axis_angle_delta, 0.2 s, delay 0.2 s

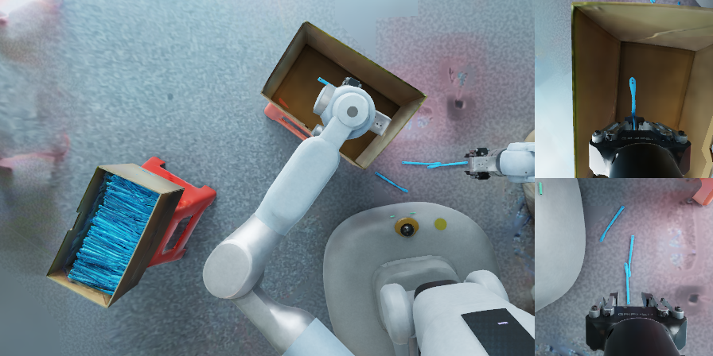R 292 -228 205, -7 7 -99, 99 -13 -8, 41. L 566 142 493, 21 -9 -97, -74 63 -22, 6. Camera 478 250 1515, -9 11 -99, -19 -98 -10

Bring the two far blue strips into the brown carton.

right position: -0.6 -0.5 -1.7; rotation: 0.18 -0.51 -0.84 1.1; gripper: 4.2
left position: -0.6 0.9 -2.5; rotation: 0.48 0.81 -0.35 4.4; gripper: 0.0
